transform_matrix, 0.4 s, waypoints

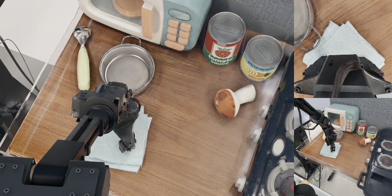R 288 97 16, 2 2 -100, -55 -83 -3, 51. Camera 61 -58 770, 37 16 -91, 39 -92 0
matrix: 0.832 -0.554 0.021 0.288 -0.555 -0.832 0.023 0.097 0.005 -0.030 -1.000 0.016; gripper: 0.051

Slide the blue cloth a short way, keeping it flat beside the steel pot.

matrix: 0.731 -0.683 0.006 0.274 -0.683 -0.731 0.009 0.108 -0.001 -0.011 -1.000 0.015
